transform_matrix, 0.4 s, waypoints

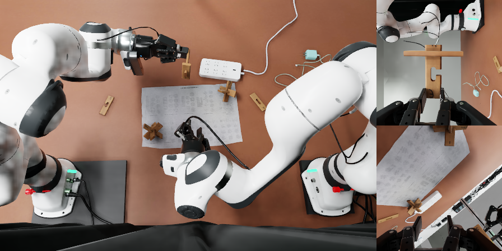R 139 -3 219, 83 -6 -55, 41 74 53, 48. L 374 28 313, -17 -99 0, 1 0 -100, 27. Camera -165 29 1102, 33 -1 -94, -1 -100 1
right matrix: -0.383 0.406 0.830 0.139 0.665 0.745 -0.057 -0.003 -0.641 0.530 -0.555 0.219; gripper: 0.048
left matrix: -0.986 0.008 -0.166 0.374 0.166 -0.001 -0.986 0.028 -0.008 -1.000 -0.001 0.313; gripper: 0.027

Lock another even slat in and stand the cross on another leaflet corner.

right matrix: -0.290 0.760 0.581 0.095 0.936 0.352 0.006 -0.067 -0.200 0.546 -0.814 0.185
left matrix: -0.986 0.008 -0.166 0.374 0.166 0.000 -0.986 0.028 -0.008 -1.000 -0.001 0.312; gripper: 0.000
